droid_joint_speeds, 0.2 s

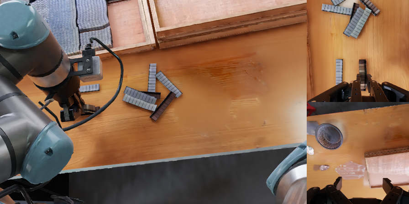R joints 46 -127 112 -96 -70 -41, 374 -361 412, 48 1 -88, -2 100 0, 88. L joints 50 -108 150 -132 -90 -138, 286 247 40, -1 1 -100, -99 -14 1, 17. Camera 7 5 713, 39 10 -91, 4 -100 -9

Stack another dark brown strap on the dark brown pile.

[0.00, 0.00, 0.00, 0.00, 0.00, 0.00, 0.00, -0.01, 0.12, 0.06, -0.19, 0.00, -0.01, 0.93]
